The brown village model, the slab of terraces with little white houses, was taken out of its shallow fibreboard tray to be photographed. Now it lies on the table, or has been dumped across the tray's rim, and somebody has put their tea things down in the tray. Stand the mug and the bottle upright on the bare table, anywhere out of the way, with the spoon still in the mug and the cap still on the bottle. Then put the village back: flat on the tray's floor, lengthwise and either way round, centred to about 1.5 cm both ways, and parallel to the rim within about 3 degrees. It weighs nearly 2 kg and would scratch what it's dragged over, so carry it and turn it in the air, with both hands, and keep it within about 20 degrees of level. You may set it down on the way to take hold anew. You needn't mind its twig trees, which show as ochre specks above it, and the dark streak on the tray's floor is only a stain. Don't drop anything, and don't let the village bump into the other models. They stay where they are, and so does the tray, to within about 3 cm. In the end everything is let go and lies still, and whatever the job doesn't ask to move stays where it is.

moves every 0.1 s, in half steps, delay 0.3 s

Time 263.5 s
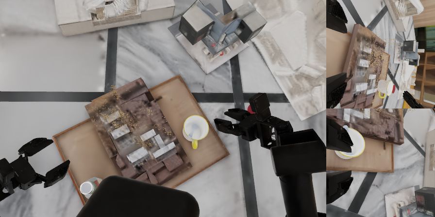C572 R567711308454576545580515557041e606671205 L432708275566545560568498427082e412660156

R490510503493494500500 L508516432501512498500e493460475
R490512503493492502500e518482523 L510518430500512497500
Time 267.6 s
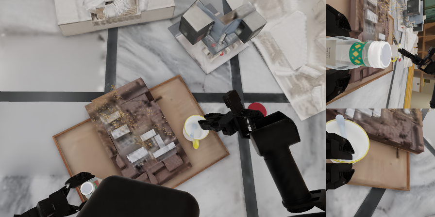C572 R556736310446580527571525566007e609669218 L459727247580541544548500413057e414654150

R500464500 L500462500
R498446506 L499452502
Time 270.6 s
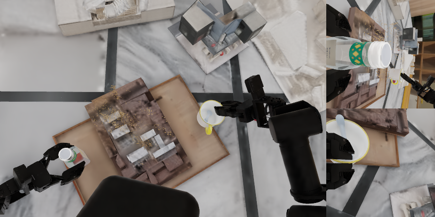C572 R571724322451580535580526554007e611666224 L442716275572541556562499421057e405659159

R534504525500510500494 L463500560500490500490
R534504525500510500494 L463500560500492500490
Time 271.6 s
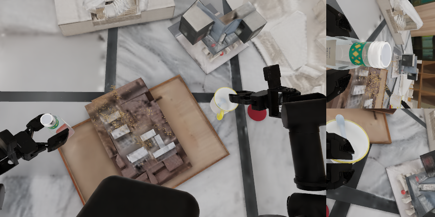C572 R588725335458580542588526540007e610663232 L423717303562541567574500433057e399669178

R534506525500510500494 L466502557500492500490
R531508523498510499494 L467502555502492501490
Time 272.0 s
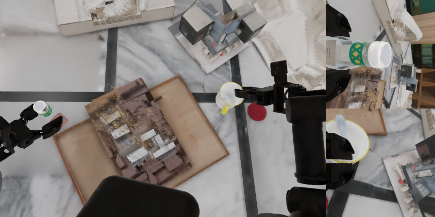C572 R594725341460580545590526535007e610662236 L415717314557541571578500438057e397672187

R512526504 L492522517
R504524501 L498520509
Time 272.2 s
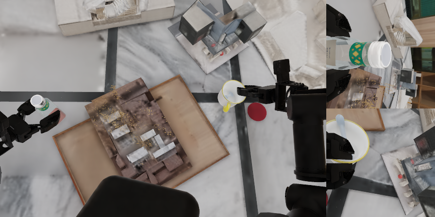C572 R597726343461580546591526532007e609662237 L412717319555541573580500440057e397673191

R502528501 L499524504
R500530497 L502528501
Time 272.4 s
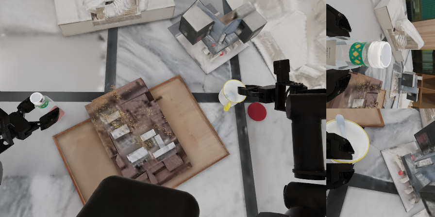C572 R599729344462580546592526531007e608662238 L411720322554541574581500441057e397674194

R501524496 L502522501
R502516497 L502514501
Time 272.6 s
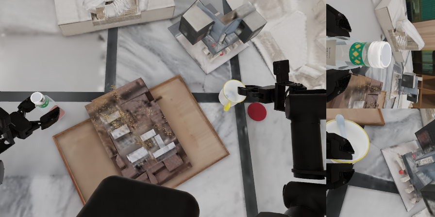C572 R599731345462580547592525531007e608663239 L410722322553541574581500442057e397675194

R502518497 L502512501
R500518497 L503512502
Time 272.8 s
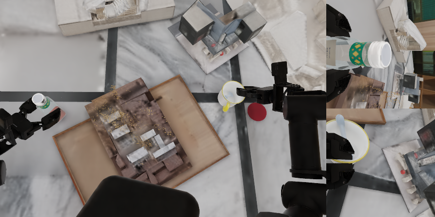C572 R599733345462580547592526531007e607663239 L410725322553541574581500442057e398675195

R500516497 L502512501
R501514498 L502512501
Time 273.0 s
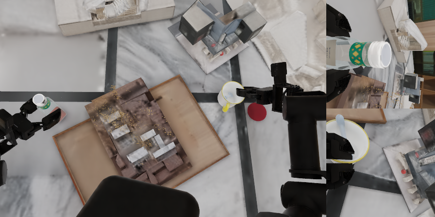C572 R599734345462580547592526530007e607664239 L410726322553541574581500442057e398676196

R502512497 L502510501
R500510497 L504508501
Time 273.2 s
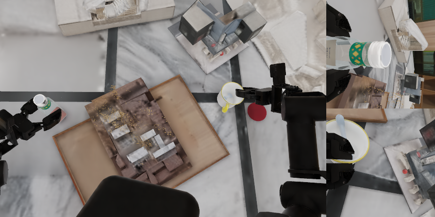C572 R599736345462580547592526530007e606664239 L410727322553541574581500442057e399676196

R501510498 L502506501
R500510497 L502504501
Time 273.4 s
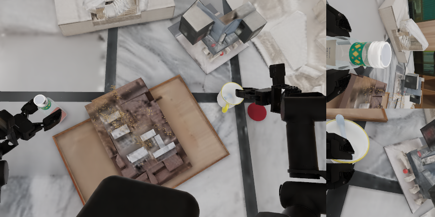C572 R599737345462580547592526530007e606664239 L410728322553541574581500442057e399676196

R501506498
R501504498500502500518 L503502500500502500520
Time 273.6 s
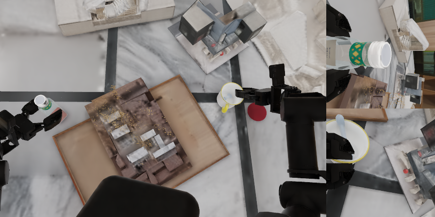C572 R599737345462580547592526530007e606664239 L410729322553541574581500442057e399676197

R501504498500502500518 L503502500500500500520
R502504497498500499515 L502502501500500500518
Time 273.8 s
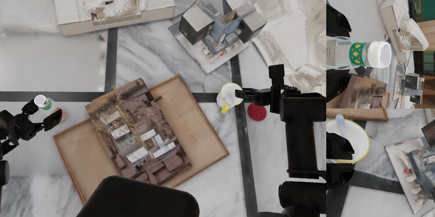C572 R599738345462580547592526530007e606664239 L410729323553541574581500442057e399677197

R502510494498500499506 L501504498500500500509
R504506495
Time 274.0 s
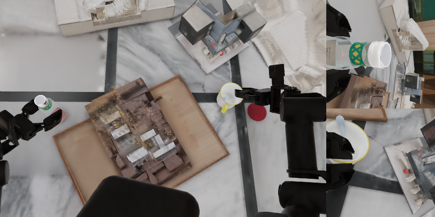C572 R599737345462580547592526530013e606665239 L410729323554540574581500441062e399677197

R502504497
hold
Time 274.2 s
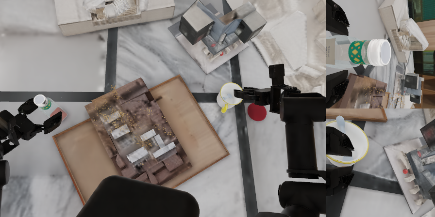C572 R599737345462580547592526530023e606665239 L410729323553540574581500441075e399677197

hold
hold
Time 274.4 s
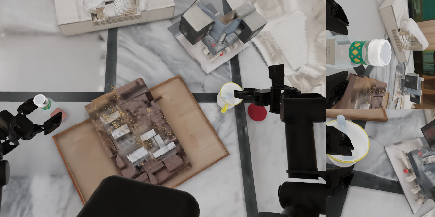C572 R599738345462580547592526530024e606665239 L410729323553540574581500441077e399677197

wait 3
R508472493500500500511 L489492484500500500506
R517444488500500500511 L478482469500500500506
R516448495501500498508 L478482476500500500505
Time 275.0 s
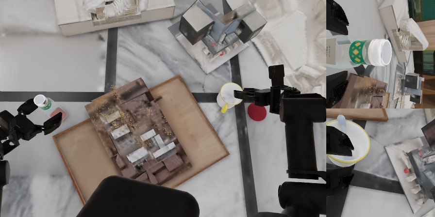C572 R599738344462580547592526530024e606665239 L410729323554540574581500441077e399677197

R506448492 L475480474
R502440484500496500500 L470474463
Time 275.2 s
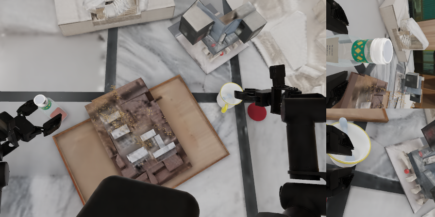C572 R600735343462580547592526530028e607664238 L409729320554540574581500441078e399676195

R509452492 L473482473
R487472490498490499500 L474480471
